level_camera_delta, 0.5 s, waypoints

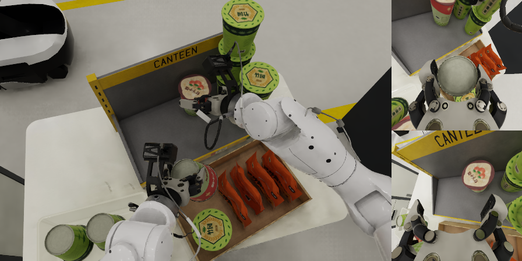R 9 633 422, -63 54 55, 77 43 47, 125. L -20 657 227, 32 56 77, 94 -31 -17, 80. Camera 897, 0 89 46, 100 0 0

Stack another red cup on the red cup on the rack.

R511478418488497558501 L462452524518499448459
